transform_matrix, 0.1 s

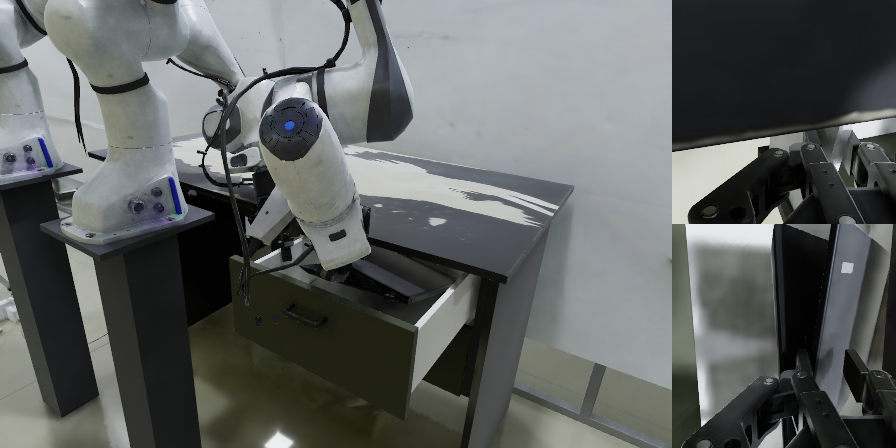R 96 -663 316, 62 15 -77, 78 0 63, 30. L 113 -490 269, -24 -35 -91, 9 -94 34, 20. Camera -475 -1017 665, 76 52 -39, 57 -82 3
right matrix: -0.093 0.780 0.619 0.096 0.989 0.002 0.145 -0.663 0.112 0.626 -0.772 0.316; gripper: 0.030
left matrix: 0.967 0.089 -0.237 0.113 0.001 -0.938 -0.348 -0.490 -0.254 0.336 -0.907 0.269; gripper: 0.020

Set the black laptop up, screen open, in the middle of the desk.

right matrix: -0.115 0.750 0.652 0.113 0.984 -0.003 0.176 -0.651 0.134 0.662 -0.738 0.326; gripper: 0.025
left matrix: 0.961 0.097 -0.258 0.083 0.002 -0.939 -0.345 -0.492 -0.275 0.331 -0.903 0.270; gripper: 0.000
